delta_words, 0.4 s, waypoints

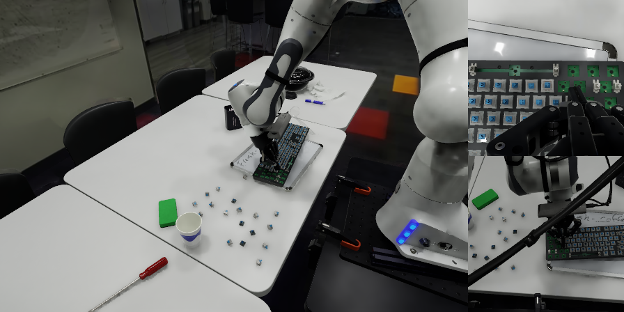R 149 637 767, 45 88 -16, -42 5 -91, 2. Camera 689, -1 60 80, 100 2 0

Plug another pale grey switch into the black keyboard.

R right 2 up 20 near 4 tipnear 1 tipleft 1 open 15
